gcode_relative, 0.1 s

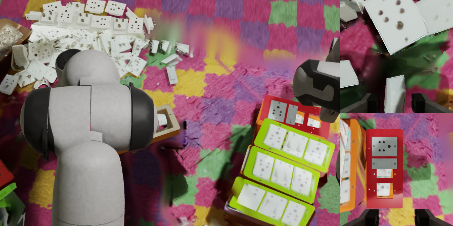R 623 -251 167, 0 0 -100, 99 -11 0, 39. L 545 381 22, -1 -1 -100, 20 -98 0, 35. Camera -14 59 1318, 41 6 -91, 15 -99 0

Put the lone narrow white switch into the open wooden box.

T1 G91 G1 X0.0 Y0.0 Z0.0 A0.0 B0.0 C0.0 S39.8
T2 G91 G1 X-0.3 Y-0.1 Z-0.2 A0.0 B0.0 C0.0 S37.3
